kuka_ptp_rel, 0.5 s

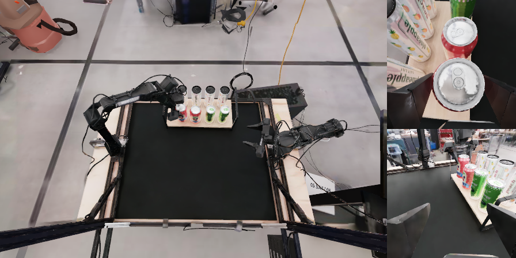R joints 19 23 32 -37 36 17, 32 -245 227, 32 87 -38, 94 -34 1, 79. L joints 36 98 79 -42 18 28, 204 86 168, 4 -57 -82, -100 -5 -1, 66. Camera -292 9 1032, 40 1 -92, 1 -100 0

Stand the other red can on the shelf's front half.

R: GRIP(79.8)
L: PTP_REL {A1 -0.10, A2 0.85, A3 -3.84, A4 4.52, A5 -0.16, A6 -0.08}
L: GRIP(50.9)
